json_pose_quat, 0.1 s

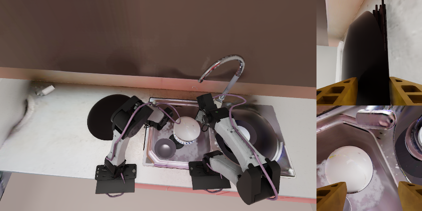R 219 -234 331, 42 -24 -87, -49 -87 0, 56. L 314 137 247, 62 70 -36, 0 -45 -89, 32. Camera -163 36 1095, 52 -3 -85, -4 -100 1
{"right": {"position": [0.219, -0.234, 0.331], "rotation": [0.066, 0.936, -0.247, 0.244], "gripper": 0.056}, "left": {"position": [0.314, 0.137, 0.247], "rotation": [0.494, -0.806, 0.170, -0.278], "gripper": 0.032}}

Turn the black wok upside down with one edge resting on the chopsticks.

{"right": {"rotation": [0.066, 0.936, -0.247, 0.243], "gripper": 0.057}, "left": {"position": [0.310, 0.140, 0.244], "rotation": [0.495, -0.808, 0.180, -0.263]}}
